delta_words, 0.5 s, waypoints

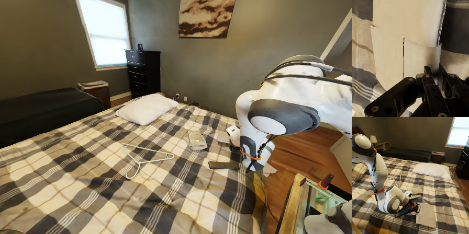R 448 591 630, 21 77 60, -24 64 -73, 14. Camera 641, 3 52 86, 100 -6 0

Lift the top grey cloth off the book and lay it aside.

R left 3 down 18 near 9 tipaway 1 close 14
